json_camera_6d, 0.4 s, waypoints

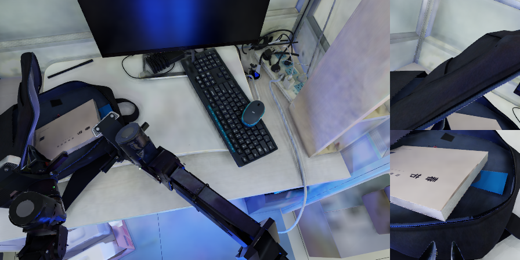R -235 26 710, -70 -23 68, 60 -70 38, 14. L -393 48 600, -51 -76 40, 79 -60 -14, 0. Camera 807, 1 -44 -90
{"right": {"position": [-0.235, 0.026, 0.710], "rotation": [-0.389, -0.671, -0.632, 0.600, -0.704, 0.378], "gripper": 0.014}, "left": {"position": [-0.393, 0.048, 0.600], "rotation": [-0.341, -0.244, -0.908, 0.788, -0.600, -0.135], "gripper": 0.000}}

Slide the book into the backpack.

{"right": {"position": [-0.240, 0.022, 0.711], "rotation": [-0.380, -0.637, -0.671, 0.579, -0.729, 0.364], "gripper": 0.016}, "left": {"position": [-0.393, 0.049, 0.601], "rotation": [-0.341, -0.246, -0.907, 0.788, -0.601, -0.133], "gripper": 0.000}}
